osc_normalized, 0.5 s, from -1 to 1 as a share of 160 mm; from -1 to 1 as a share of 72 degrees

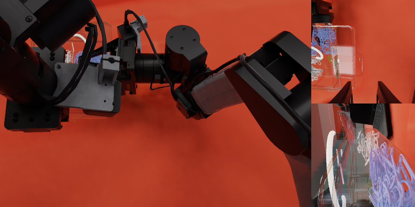R 322 94 113, 1 100 -2, -3 -2 -100, 58. L 193 110 239, 11 -11 -99, -99 -1 -11, 27. Camera 3 -8 712, 38 -3 -92, -1 -100 3

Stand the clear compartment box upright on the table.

[0.000, 0.000, 0.000, -0.001, 0.003, -0.001, 0.66, 0.102, 0.204, -0.257, 0.055, 0.057, 0.005, 0.42]
